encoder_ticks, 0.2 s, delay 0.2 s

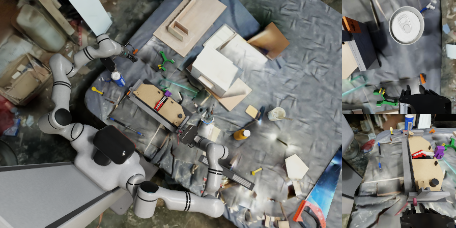R joints 32 66 -111 -88 -78 -79 113, 306 -188 95, -1 50 -87, 100 1 0, 19. L joints -47 -74 103 74 118 85 -15, 469 300 109, 33 -3 -94, 19 98 4, 31. Camera 179 -200 1321, 14 11 -98, 63 -78 0
2414,2797,782,1051,1161,1155,3336,19,1514,1201,3222,2887,3392,3017,1879,31

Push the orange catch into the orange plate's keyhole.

2414,2797,782,1051,1161,1155,3336,19,1529,1174,3222,2810,3435,2953,1848,31
